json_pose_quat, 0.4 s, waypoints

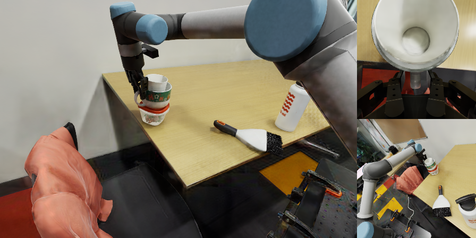R 814 18 146, -10 -19 -98, -98 21 5, 38. Camera 254 526 530, 49 -68 -54, -75 -64 13
{"arm": {"position": [0.814, 0.018, 0.146], "rotation": [0.099, 0.626, -0.772, 0.045], "gripper": 0.038}}

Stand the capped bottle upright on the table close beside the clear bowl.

{"arm": {"position": [0.812, 0.021, 0.229], "rotation": [0.094, 0.605, -0.790, 0.046], "gripper": 0.051}}
